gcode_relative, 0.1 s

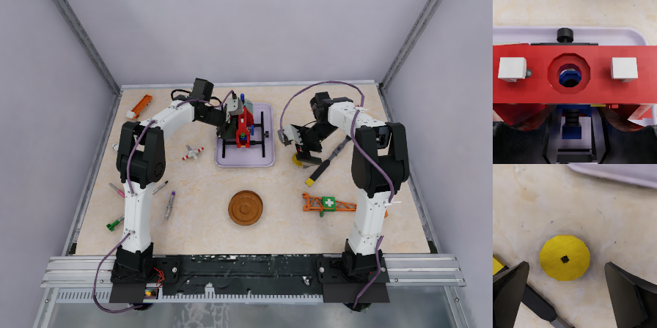R 379 -193 38, -7 49 -87, 99 16 1, 87. L 461 26 72, 0 -88 -48, -100 0 0, 32. Camera -114 -18 855, 49 2 -87, 0 -100 -2

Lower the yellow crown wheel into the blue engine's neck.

T1 G91 G1 X0.1 Y0.1 Z-2.5 A0.0 B0.0 C0.0 S86.6
T2 G91 G1 X0.0 Y0.0 Z0.0 A0.0 B0.0 C0.0 S32.0
